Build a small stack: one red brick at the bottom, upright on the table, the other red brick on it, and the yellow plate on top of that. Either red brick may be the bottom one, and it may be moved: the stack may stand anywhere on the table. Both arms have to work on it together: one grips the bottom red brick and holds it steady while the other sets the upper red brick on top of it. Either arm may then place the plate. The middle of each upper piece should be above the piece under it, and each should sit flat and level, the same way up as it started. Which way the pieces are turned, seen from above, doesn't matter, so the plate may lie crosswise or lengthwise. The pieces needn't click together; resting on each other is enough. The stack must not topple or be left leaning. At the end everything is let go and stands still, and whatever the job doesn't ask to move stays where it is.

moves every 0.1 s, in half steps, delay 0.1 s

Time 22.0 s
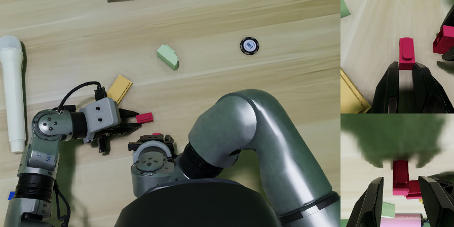C578 R493673277500589545400502497037e522604273 L484676286585549517520500402015e445640232

hold
hold
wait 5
R502500500498500500463
R502500500498500500463
R500500498500500500476
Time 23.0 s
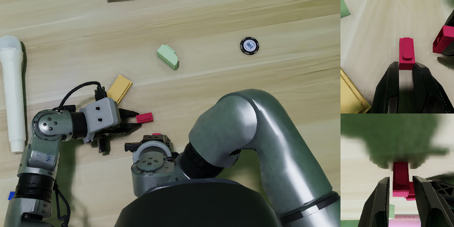C578 R493673277500589545400502497019e522604273 L484676286585549517520500402015e445640232

R498500498500500502485
R500500498500500502485
R500500500500500500485
hold
hold
